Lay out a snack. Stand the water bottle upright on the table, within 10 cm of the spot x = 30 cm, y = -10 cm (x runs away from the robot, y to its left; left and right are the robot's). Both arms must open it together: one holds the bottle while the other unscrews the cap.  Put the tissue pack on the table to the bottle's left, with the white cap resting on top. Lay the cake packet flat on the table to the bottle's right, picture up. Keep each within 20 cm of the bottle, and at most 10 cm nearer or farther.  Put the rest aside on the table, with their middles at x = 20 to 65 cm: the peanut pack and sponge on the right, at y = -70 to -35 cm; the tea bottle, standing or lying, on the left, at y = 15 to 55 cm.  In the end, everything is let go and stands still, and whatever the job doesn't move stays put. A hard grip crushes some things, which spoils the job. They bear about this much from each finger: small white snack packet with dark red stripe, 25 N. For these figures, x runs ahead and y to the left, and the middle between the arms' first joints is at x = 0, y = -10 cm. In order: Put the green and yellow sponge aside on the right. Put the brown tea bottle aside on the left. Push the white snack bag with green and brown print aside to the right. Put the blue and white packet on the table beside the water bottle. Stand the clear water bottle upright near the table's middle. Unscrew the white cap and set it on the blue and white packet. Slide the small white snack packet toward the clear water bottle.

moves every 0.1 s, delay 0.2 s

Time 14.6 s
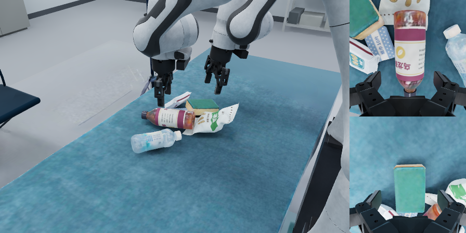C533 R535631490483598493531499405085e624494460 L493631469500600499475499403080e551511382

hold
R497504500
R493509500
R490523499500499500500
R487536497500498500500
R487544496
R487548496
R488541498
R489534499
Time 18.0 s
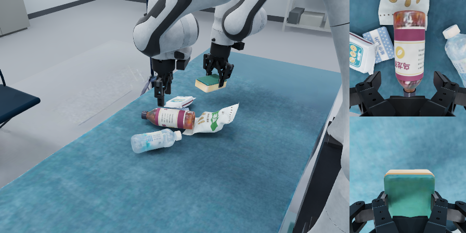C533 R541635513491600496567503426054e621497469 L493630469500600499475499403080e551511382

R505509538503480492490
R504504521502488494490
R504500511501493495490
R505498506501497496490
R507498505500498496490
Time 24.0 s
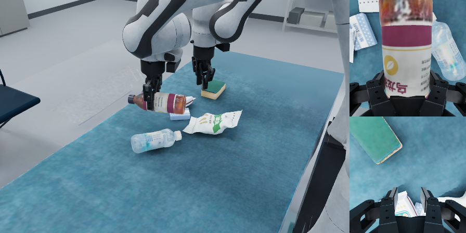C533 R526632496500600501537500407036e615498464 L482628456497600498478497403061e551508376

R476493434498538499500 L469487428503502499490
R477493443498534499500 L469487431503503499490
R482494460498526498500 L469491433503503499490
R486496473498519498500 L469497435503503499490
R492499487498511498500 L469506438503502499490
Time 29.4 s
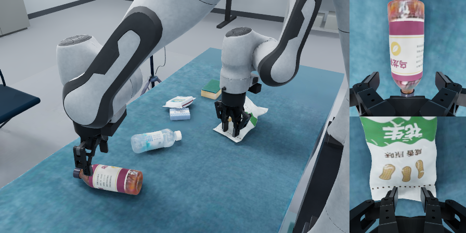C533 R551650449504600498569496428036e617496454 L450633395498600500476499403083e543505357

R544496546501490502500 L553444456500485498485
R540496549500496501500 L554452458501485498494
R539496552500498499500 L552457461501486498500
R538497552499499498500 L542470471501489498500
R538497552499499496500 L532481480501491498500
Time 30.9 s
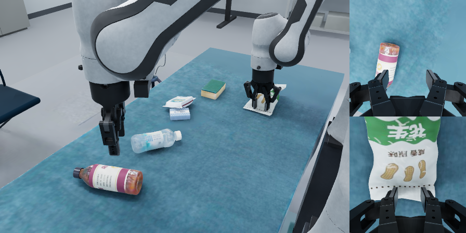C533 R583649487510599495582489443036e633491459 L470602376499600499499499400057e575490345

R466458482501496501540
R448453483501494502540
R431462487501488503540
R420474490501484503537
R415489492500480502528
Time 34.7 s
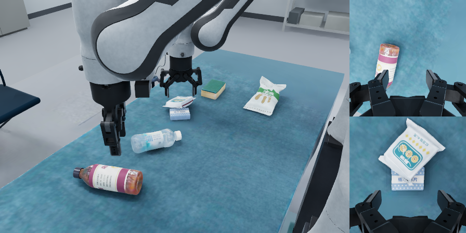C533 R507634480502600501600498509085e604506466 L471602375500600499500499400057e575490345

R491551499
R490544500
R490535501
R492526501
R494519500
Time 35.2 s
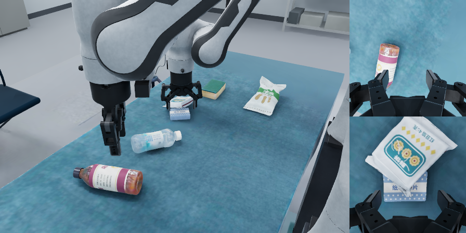C533 R508648480503600501599496510085e597511468 L471602375500600499500499400057e575490345

R494512500
R494507500
R494504500
R494503500
R494503500
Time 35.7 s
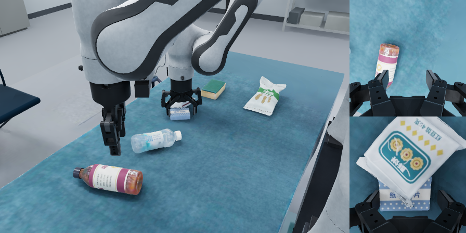C533 R508654480503600500599497510085e594514469 L471602375500600499499499400057e575490345

R495504500
R497503500500500501460
R498502500501500500460
R499500500501500500460
R499499500500500500460
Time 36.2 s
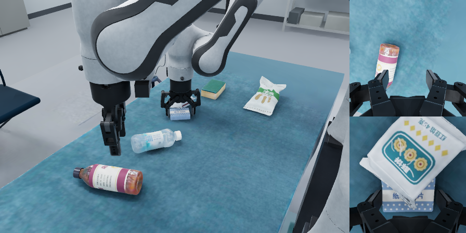C533 R507654480501600501600498509077e594515470 L471602375500600499499499400057e575490345

R500499500500500499460
R501498500500500499460
R502496494500500499460
R502495488
R504493479
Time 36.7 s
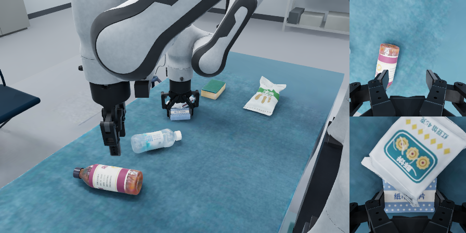C533 R507654479501600501600499509067e594515469 L470602375500600499499499400057e575490345

R506491471
R511483465
R517475462
R528461456500503499490
R539448450500507499490
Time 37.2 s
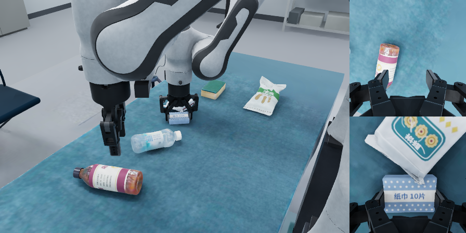C533 R505654471501600501600499509067e594514466 L470602375500600499499499400057e575490345

R549448440500516499490
R558452432499523498490
R555467423499528498490
R549480418499531498490
R532497417499530498490
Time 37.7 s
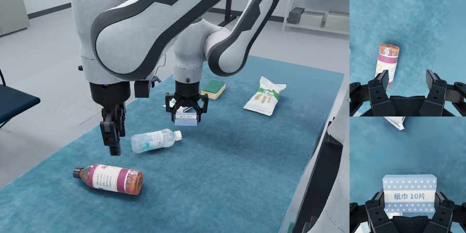C533 R513641451500600501600500494067e602505457 L470602375500600499499499400057e575490345

R515510418499528498490
R502517429499524498490
R492521439499521499490
R489518459500515499490
R489513474500511499490
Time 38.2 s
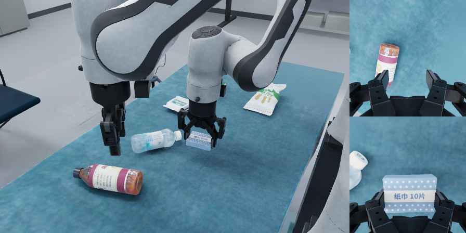C533 R520641419501600501592499460067e606502446 L470602375500600499499499400057e575490345

R492508489500507499490
R495503498500504499490
R497500503
R500499503
R501498502
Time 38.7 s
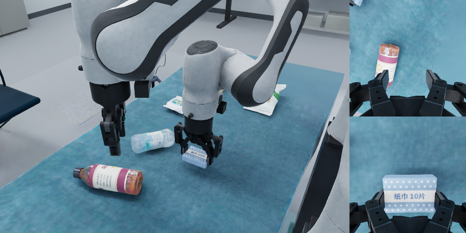C533 R517645409501600500586499450067e600507442 L470602375500600499499499400057e575490345

R502499501
R502499501
R503499501
R502499501
R502499501
hold
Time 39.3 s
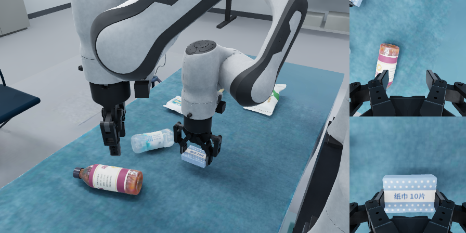C533 R517645410501600500586499449067e600507442 L470602375500600499499499400057e575490345

hold
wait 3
R495506497
R490513494
R487521492
R486528491500499500490
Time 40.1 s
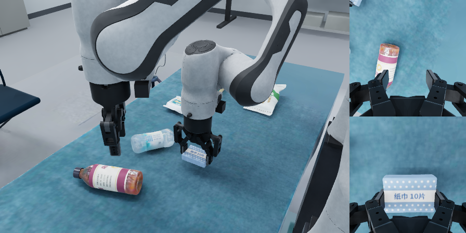C533 R517645410502600500586498449067e599507442 L470602375500600499499499400057e575490345

R491530492
R495528495
R496520497
R495513498500499503490
R494506498500499503518
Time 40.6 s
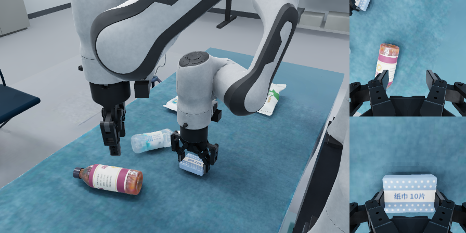C533 R516652408504600500586496449067e595511441 L470602375500600499499499400057e575490345

R493503498500499504518
R494502498500499503518
R495503499500499503512
R498503500
R501503501
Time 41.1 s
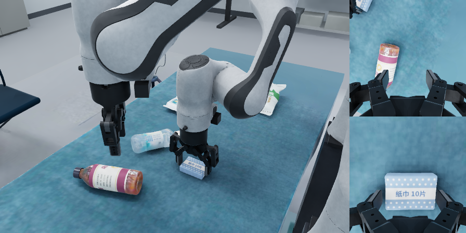C533 R515653408504600499586497450084e594512441 L470602375500600499499499400057e575490345

R501497501
R502492501
R502476501
R502460501
R499445505500503502500
R498436510499506502500
R489446522496515504500
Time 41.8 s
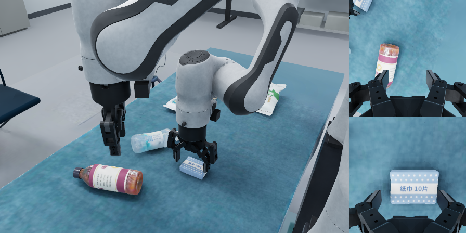C533 R513649408501600500586499450085e596510441 L470602375500600499499499400057e575490345

R480460533494523506500
R470478550491533508500
R461492562489541510500
R459499562489541511500
R460502556490538511500
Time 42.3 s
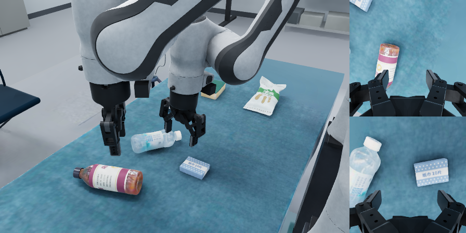C533 R504631418493600495571502430085e603504445 L470602375500600499499499400057e575490345

R470503538492529509500
R477501522493521507500
R485501508495513504500
R491501501497507502500
R494502499498504502500
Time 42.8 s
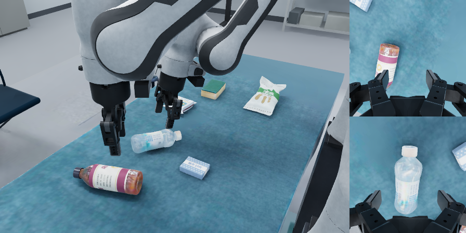C533 R492630437479597492538500407085e601505449 L470602375500600499499499400057e575490345

R495502498498502501500
R496503498
R496503498
R497503499
R498503499
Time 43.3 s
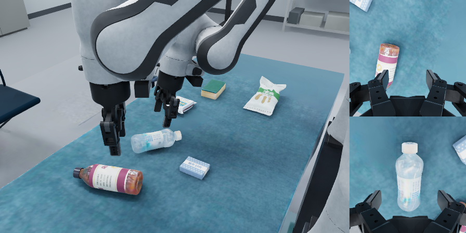C533 R491630437478597491534499406085e601505449 L470602375500600499499499400057e575490345

R499502499
hold
hold
hold
hold
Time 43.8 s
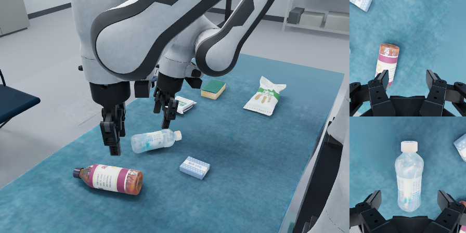C533 R490631437477597490533498406085e600506450 L470602375500600499499499400057e575490345

hold
hold
hold
hold
R497504500
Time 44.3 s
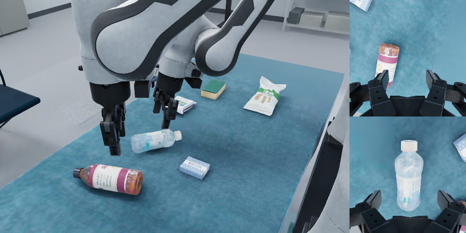C533 R490631437477597490534499406085e600507450 L470602375500600499499499400057e575490345

R493510499
R490524498
R487537497
R486545496501500501500
R485548495
R486541496
R487533498
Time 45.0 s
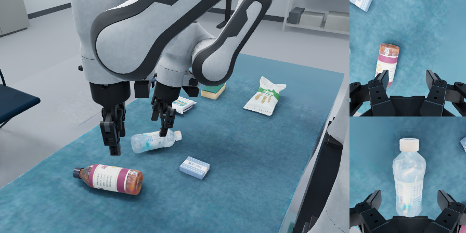C533 R488639436477597490533498406085e595511450 L470602375500600499499499400057e575490345

R490522501
R494515503
R496508503
R497504503
R497502503
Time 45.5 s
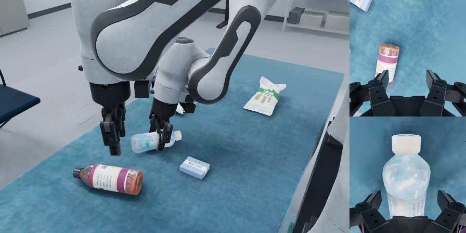C533 R486650434477597489533497406085e588518449 L470602375500600499499499400057e575490345

R497501503
R497501503502500500460
R498501503502500500460
R499501502501500500460
R500500501501500500460
